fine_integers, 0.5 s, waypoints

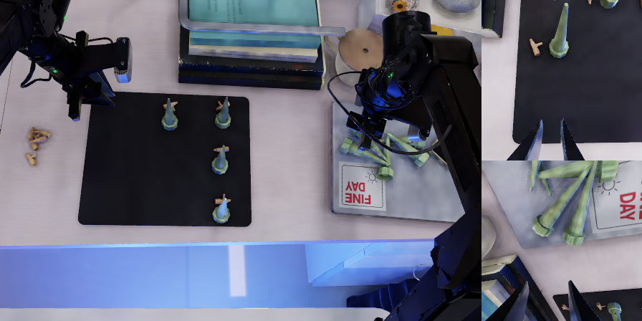R 395 -283 123, 19 6 -98, -94 30 -16, 37. L 430 146 79, -6 -51 -86, -99 -4 9, 17. Camera 1 4 849, 38 -11 -92, -1 -99 11
39545,-28260,12279,-17494,23798,-899,3689,42971,14563,7896,19557,-18303,4338,1742

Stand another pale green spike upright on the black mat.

39256,-32826,8427,-11828,28180,1896,3134,39771,21638,8011,15846,-22940,3227,1683
